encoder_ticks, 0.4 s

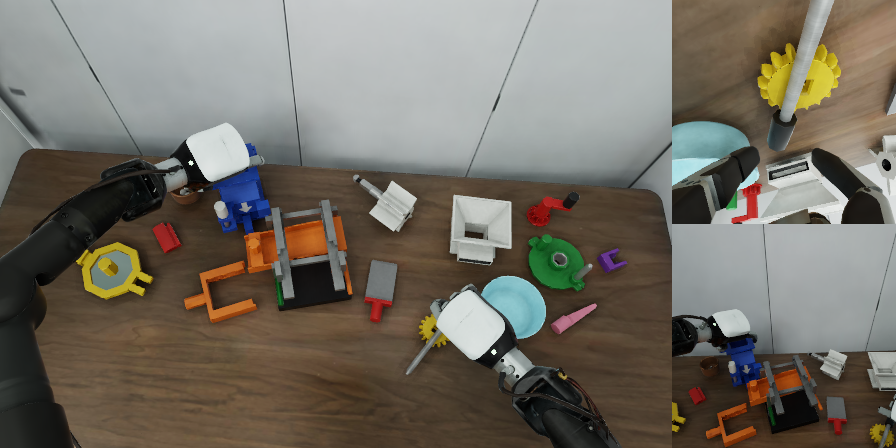R joints -12 -59 34 -19 -76 -4 -1, 402 -246 62, 58 -14 -80, 42 90 15, 39, tips -6 127 182, -7 184 178, -16 123 108, -30 128 112, -51 130 118. L joints -73 45 -80 32 34 -18 6, 613 179 138, 24 11 -96, 36 -93 -2, 86, tips 55 107 170, 51 215 161, 39 129 100, 54 131 101, 76 130 103. Camera 102 -56 1005, 44 4 -90, 8 -100 0
1912,1377,2431,1830,1188,2003,2037,39,-6,127,182,-7,184,178,-16,123,108,-30,128,112,-51,130,118,1215,2564,1135,2408,2435,1838,2112,86,55,107,170,51,215,161,39,129,100,54,131,101,76,130,103

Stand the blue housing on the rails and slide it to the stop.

1912,1377,2431,1830,1188,2003,2037,44,-6,127,182,-7,183,178,-16,123,108,-30,128,112,-51,130,118,1170,2591,1122,2374,2389,1830,2079,41,55,107,170,51,215,161,39,129,100,54,131,101,76,130,103
